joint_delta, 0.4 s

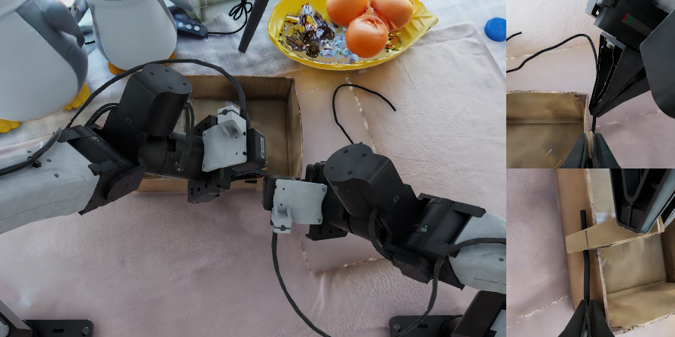R joints 49 72 26 0 3 -46, 215 -73 67, 49 49 -72, 85 -8 52, 3. L joints -39 90 42 7 40 31, 224 -14 113, 3 -86 -51, -100 -2 -3, 6. Camera -2 25 709, 36 -6 -93, -1 -100 5

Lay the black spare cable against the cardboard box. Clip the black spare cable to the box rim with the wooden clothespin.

R500500500500500500497 L500506505495500501494
